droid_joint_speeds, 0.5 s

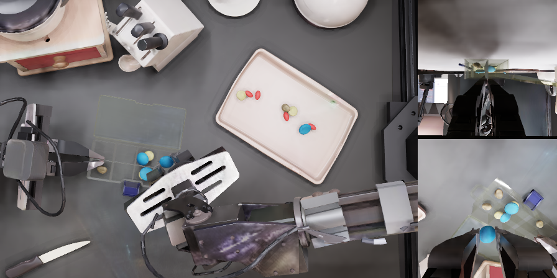R joints 12 25 0 -19 62 -100, -13 4 70, 25 13 -96, -49 87 -1, 17. L joints 4 10 70 11 -54 -1, -4 114 37, -9 -89 -44, 99 -10 0, 0. Camera -2 19 702, 4 -12 -99, -1 -99 12

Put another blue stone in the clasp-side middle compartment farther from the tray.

[0.10, 0.38, -0.46, -0.25, 0.10, 0.25, 1.00, 0.00, 0.00, 0.00, 0.00, -0.01, 0.00, 1.00]
